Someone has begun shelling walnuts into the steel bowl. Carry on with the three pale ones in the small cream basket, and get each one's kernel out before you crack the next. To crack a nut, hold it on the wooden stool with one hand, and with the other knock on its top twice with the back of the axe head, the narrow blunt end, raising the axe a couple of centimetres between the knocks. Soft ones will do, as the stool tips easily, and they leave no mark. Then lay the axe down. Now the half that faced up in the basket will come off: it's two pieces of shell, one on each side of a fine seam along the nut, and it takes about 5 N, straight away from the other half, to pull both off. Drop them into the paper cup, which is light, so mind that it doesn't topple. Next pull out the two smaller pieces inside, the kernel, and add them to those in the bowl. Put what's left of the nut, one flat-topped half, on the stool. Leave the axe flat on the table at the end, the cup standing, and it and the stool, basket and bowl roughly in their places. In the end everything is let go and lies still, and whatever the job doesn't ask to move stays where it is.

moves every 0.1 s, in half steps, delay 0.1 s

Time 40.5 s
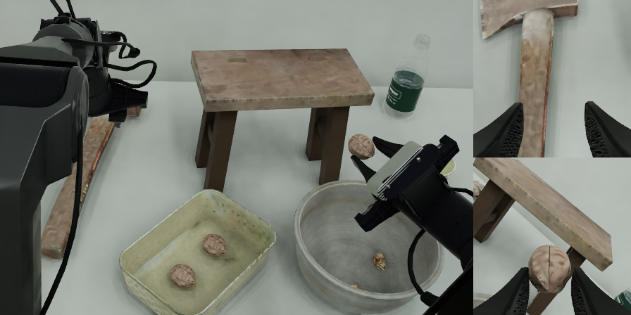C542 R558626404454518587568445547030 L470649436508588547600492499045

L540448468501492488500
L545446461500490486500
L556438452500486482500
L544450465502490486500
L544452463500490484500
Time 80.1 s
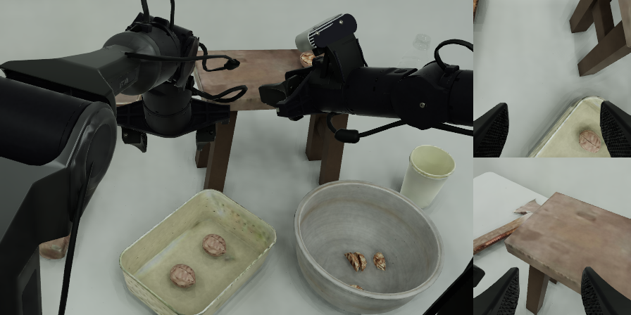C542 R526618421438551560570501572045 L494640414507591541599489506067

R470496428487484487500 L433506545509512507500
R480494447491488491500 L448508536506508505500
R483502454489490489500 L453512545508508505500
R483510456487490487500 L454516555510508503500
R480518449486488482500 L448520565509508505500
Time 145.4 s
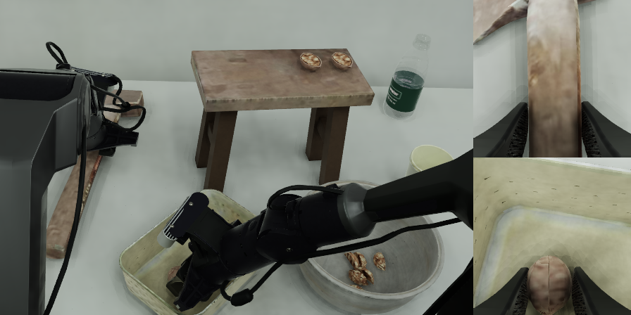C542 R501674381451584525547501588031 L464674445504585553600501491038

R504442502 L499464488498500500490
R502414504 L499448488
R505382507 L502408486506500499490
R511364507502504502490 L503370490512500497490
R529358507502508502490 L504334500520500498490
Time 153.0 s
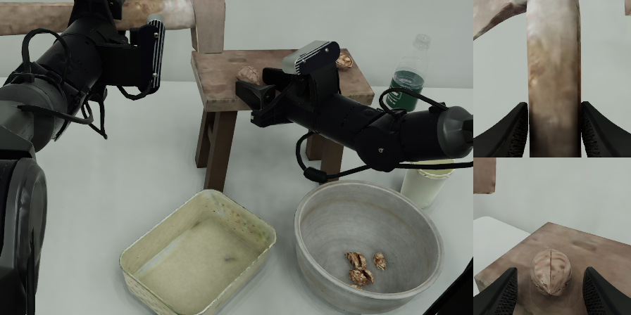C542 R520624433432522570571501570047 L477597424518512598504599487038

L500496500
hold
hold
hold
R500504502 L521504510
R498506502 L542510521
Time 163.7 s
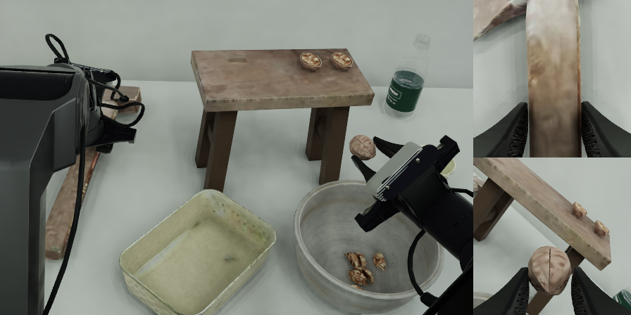C542 R558626404455518588568444547030 L462672445503586551600502491040

L505532476488500497520
L511560457476502495500
L510572449472502495500
L510566451474502497500
L508552461478502498500
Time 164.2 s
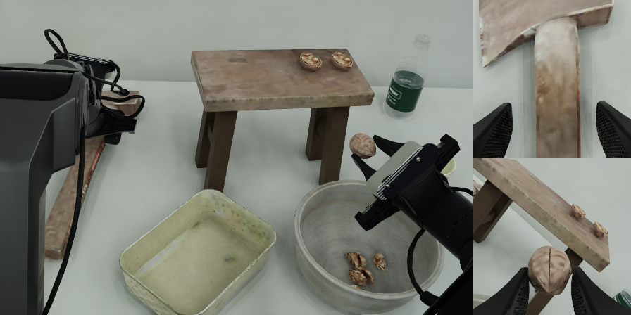C542 R558626404455517588568444546030 L462669446503584555600502492061

L504500478486502498500
L501450492
L502416502
L499418512506500501500
L508416505506496499483
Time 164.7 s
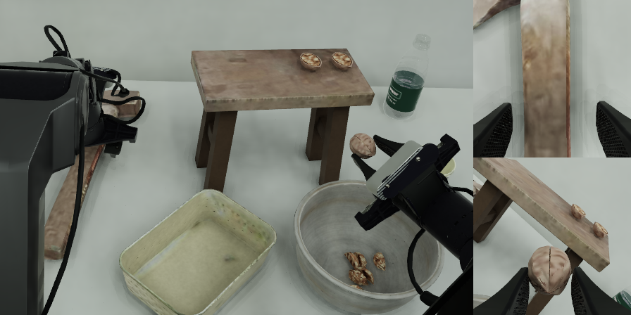C542 R558626404455517588568444546030 L463669441505589545600499490061

L517416492505494494483
L522406484505492492492
L539408476503490488500
L552418466502488486500
L557430458500488484500
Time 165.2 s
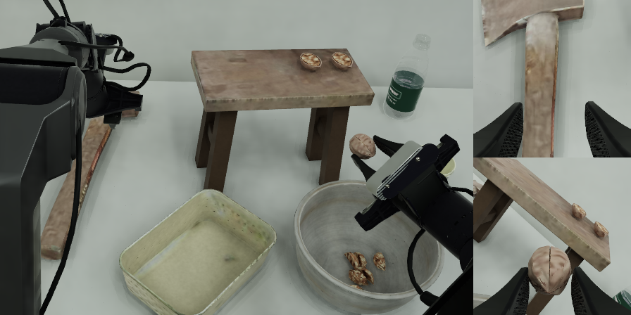C542 R558626404455518588568444547030 L468652438507588547600493497045

L542452470499492488500
L540452466499490488500
L545448459500488484500
L554438450500486482500
L542450464502490486500
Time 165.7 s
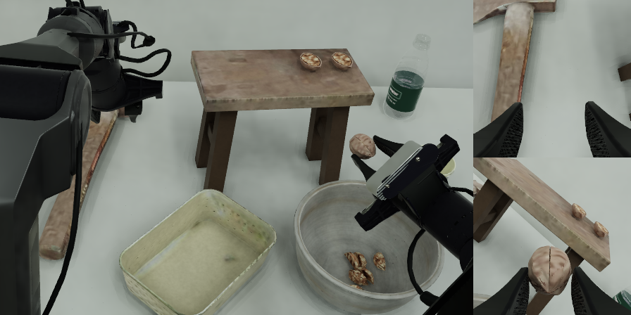C542 R558626404455518588568444547030 L475644431511588546599485504045

L542454463500490486500
L547452457498488482500
L556446446496486479500
L543456461498490484500
L546458463498490484500
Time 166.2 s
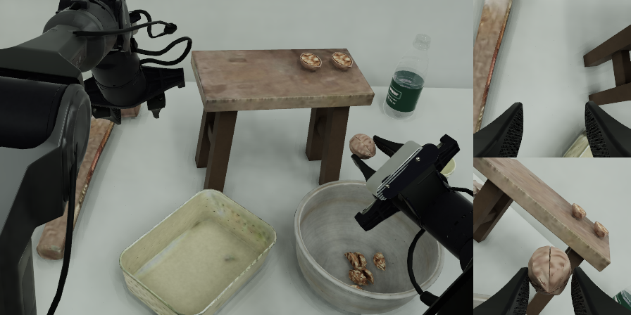C542 R558626404455518588568444547030 L483635422517587546596475513045

L553458458496490481500
L566452449495488477500
L548462463496492483500
L552464468494492483500
L562462467494492481500
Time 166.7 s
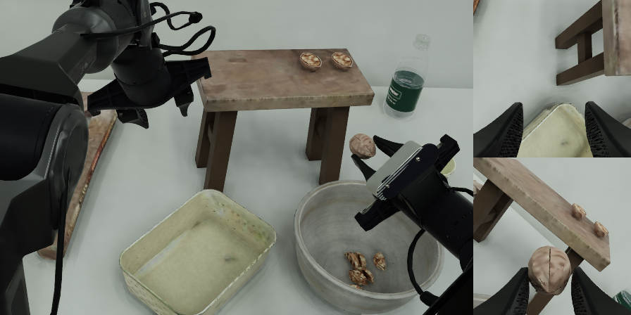C542 R558626404455518588568444547030 L493628414524587543591465521045

L577454462493490477500
L557458474496492481500
L561458481496492481500
L568456482494494481500
L583452479492494479500
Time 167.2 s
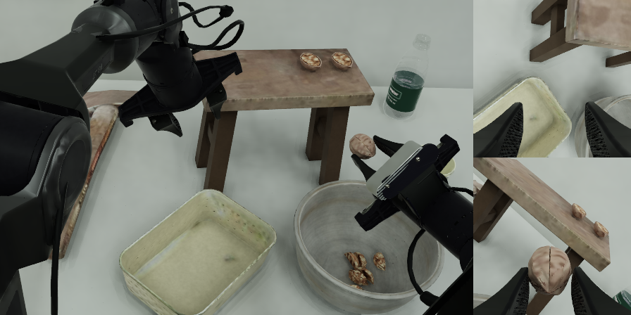C542 R558626404455518588568444547030 L504624408531587539586457529045

L562462485496496483500
L564468487494496485500
L574472488492496485500
L588470486488496483500
L566478489491496487500
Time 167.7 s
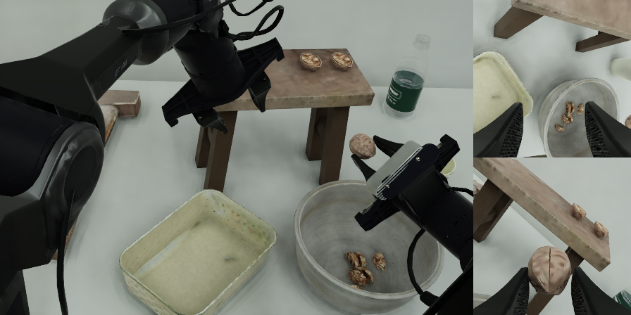C542 R558626404455518588568444547030 L520617405540585534579449535045

L564480485489498487500
L572478482487498487500
L587474478486498484500
L564478483489498487500
L566486485489498489500
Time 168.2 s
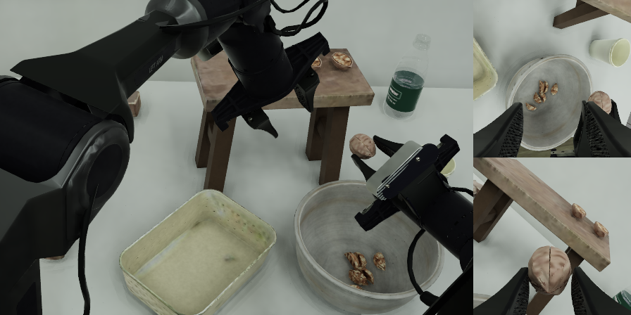C542 R558626404455518588568444547030 L532615402546584528574446540045

L576490488489500489500
L584492485489500489500
L564494487491500491500
L548504501497500494500
L537512512
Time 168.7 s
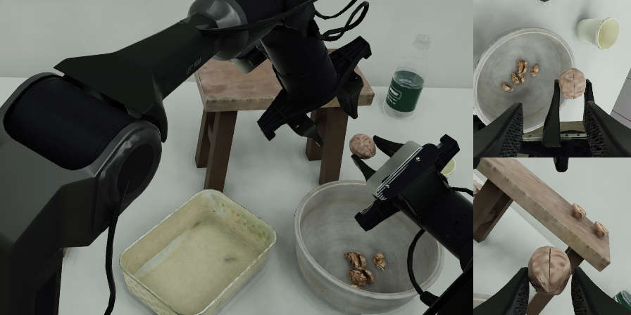C542 R558626404455518588568444547030 L545615399550584522571446545045

L534516518
L534510520505498494500
L532504520505498494500
L528498517505500494500
L526496515505500494500
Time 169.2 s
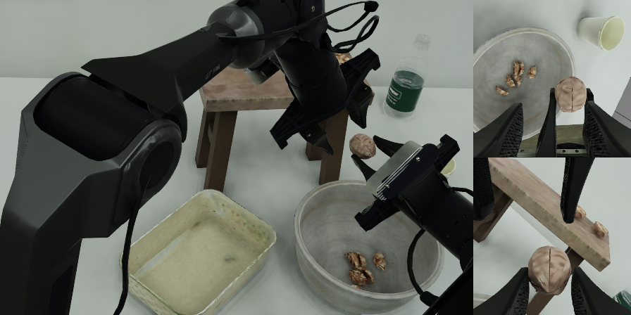C542 R558626404455518588568444547030 L549620402550584521571446546045

L525496513507500495500
L525498513507500495500
L525498513505500494500
L521494510505500494500
L517490508505500494500
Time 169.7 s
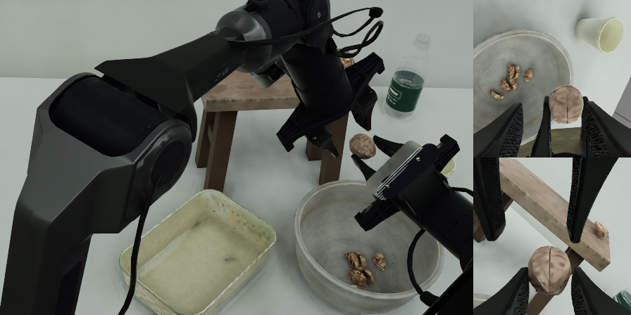C542 R558626404455518588568444547030 L551622403551584521571446546045

L513486506507500495500
L513486506506500497500
L513486506506500497500
L512488503506500497500
L509490505
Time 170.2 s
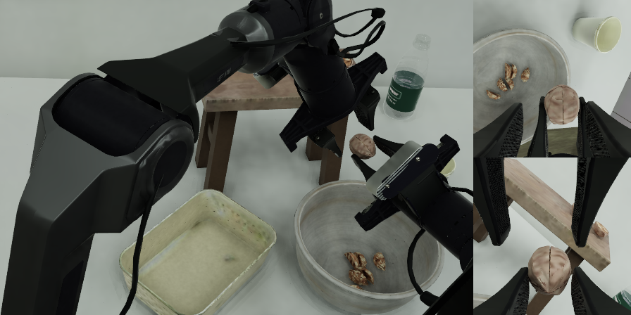C542 R558626404455518588568444547030 L553622404551583521570445545045

L504494504
L502494502
hold
hold
hold
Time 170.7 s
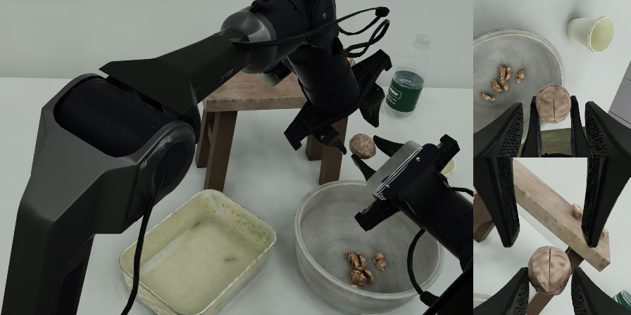C542 R558626404455518588568444547030 L554621404552582523570443544045

hold
L502506504498498502500
L503510506496498502500
L505516509494498503500
L502520504492498503500
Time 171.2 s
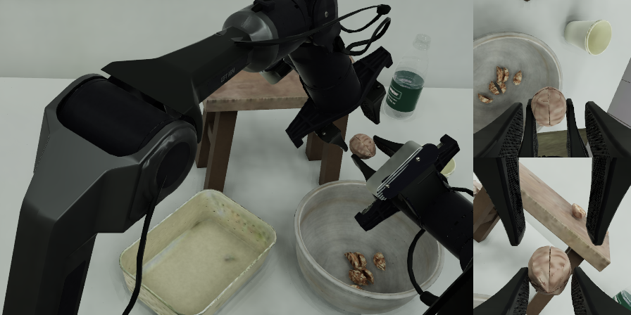C542 R558626404455518588568444547030 L554621406552582524569443545045

L500522500494500503500
L500524498494500503500
L504524500
L502520500
L502514500
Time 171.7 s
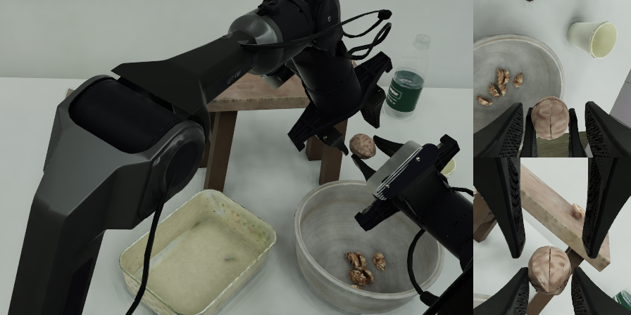C542 R558626404455518588568444547030 L555624407551583522569445547045

L500508498
L500506498
L500506498
L500506498
L500506498
L500504498
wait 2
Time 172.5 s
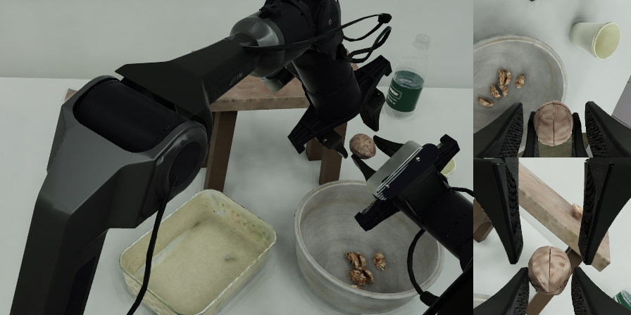C542 R558626404455518588568444547030 L555625407551583522569445547045

hold
L500500496
L503500492
L503500494
L501500494
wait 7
L498498498500500500471
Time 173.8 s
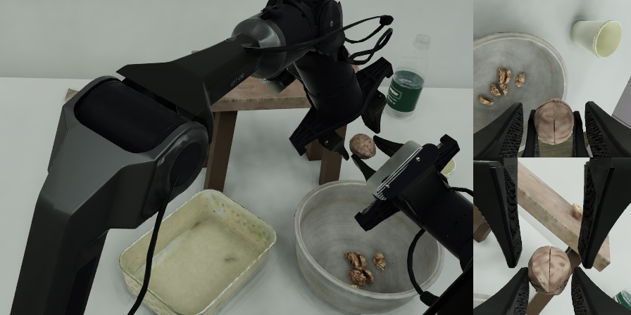C542 R558626404455518588568444547030 L556625406551584521569446547045

L498496498502500500471
L500496500502500500485
L500496500502500500490
L500496500502500500490
L502498500502500500490
L502498500
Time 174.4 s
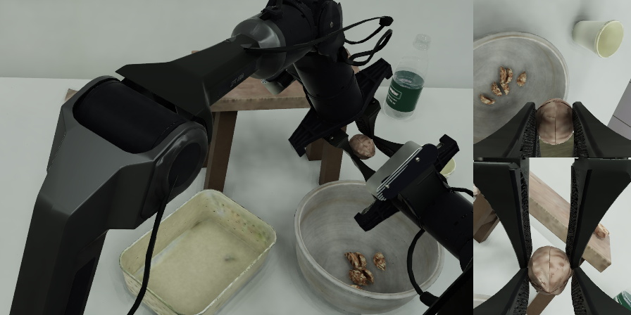C542 R558626404455518587568444547030 L555625406550584521569446548027

hold
L498492500
L496488498
L496488498
L494484495
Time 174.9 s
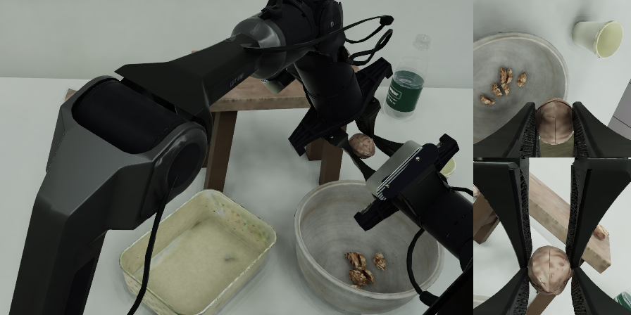C542 R557626404455517587568444547030 L555625406550584522570446548027

R500504500 L493482493
R502506500 L491480493
R502508500 L489478491
R502508500 L489476489
R504510500 L489476491
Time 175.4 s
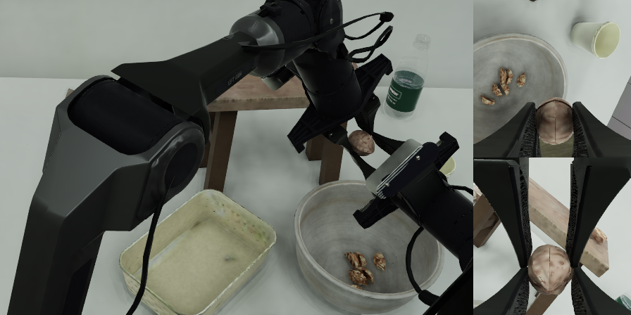C542 R557625404454516587569444546030 L555623406550584523570446547027

R504510500 L489472491
R500506500 L491478495
L492486499
L494492501
R500496500 L496494504
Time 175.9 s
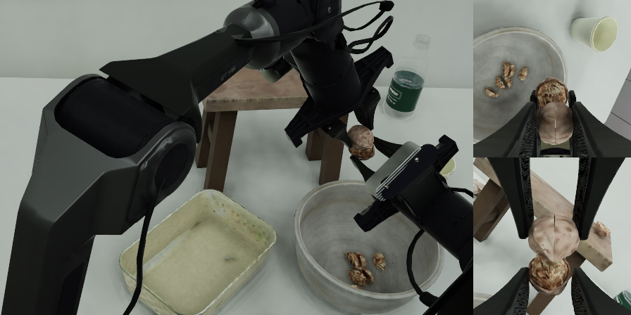C542 R557626404455518587568444547030 L553619403550584522570446546027

R500496500 L496496504
R500496500 L496496504
R500496500 L495496506
R500496500 L497496506
L498498504
hold
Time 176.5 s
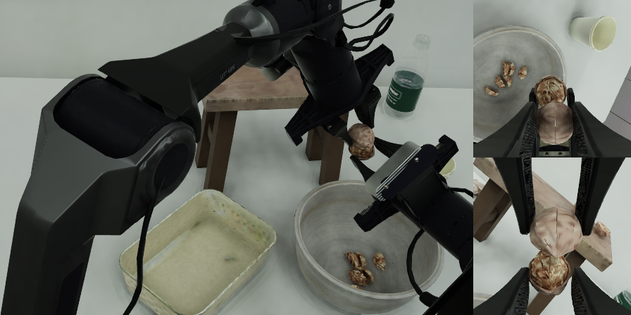C542 R558626404455518587568444547030 L553618403550584522570446546027

hold
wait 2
R524500517500508500490
R548500536500516500490
R563498547500522502490
R569498548500524502490 L509510511508506503490
